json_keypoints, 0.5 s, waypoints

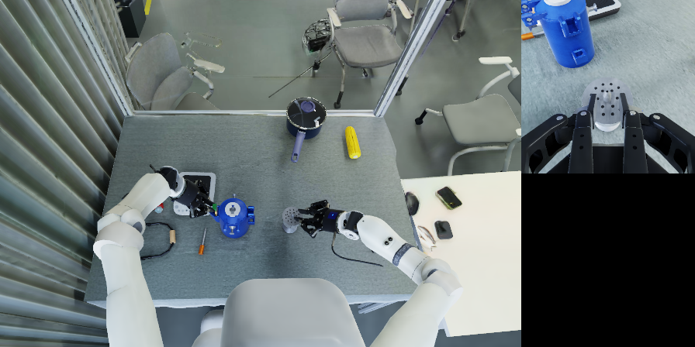R 459 -147 140, 40 69 -61, 87 -50 0, 29. L 488 156 163, -2 -49 -87, -100 5 0, 20. Camera 45 15 1211, 48 -3 -88, -3 -100 1
{"right": {"points": [411.8, -229.9, 213.1, 438.0, -135.0, 140.2, 480.7, -159.5, 140.3]}, "left": {"points": [491.1, 215.8, 267.5, 468.3, 157.4, 163.2, 508.1, 155.5, 163.2]}}

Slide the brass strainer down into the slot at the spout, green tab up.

{"right": {"points": [411.7, -230.0, 213.2, 438.1, -135.2, 140.3, 480.4, -159.5, 140.4]}, "left": {"points": [489.9, 215.7, 253.7, 476.5, 157.0, 149.4, 496.5, 156.1, 149.3]}}
